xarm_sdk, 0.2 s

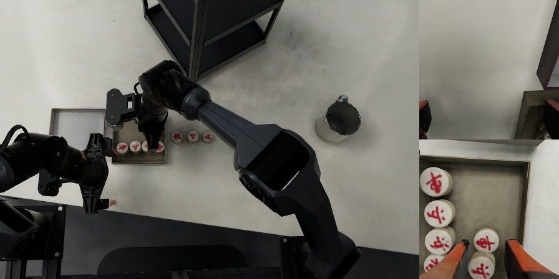R 259 94 37, -5 17 -98, 99 16 -3, 35. L 127 157 29, 6 -31 -95, 99 12 2, 100. Camera -2 0 858, 28 -6 -96, 11 -99 9
right.set_servo_cartesian([259.0, 94.1, 37.4, -178.5, -9.9, 99.2])
right.set_gripper_position(294)
left.set_servo_cartesian([126.6, 157.2, 29.3, 178.6, 18.3, 96.7])
left.set_gripper_position(850)

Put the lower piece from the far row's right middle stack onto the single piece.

right.set_servo_cartesian([258.8, 97.5, 31.7, -178.8, -9.5, 99.4])
right.set_gripper_position(295)
left.set_servo_cartesian([125.1, 157.1, 27.3, 180.0, 17.6, 97.0])
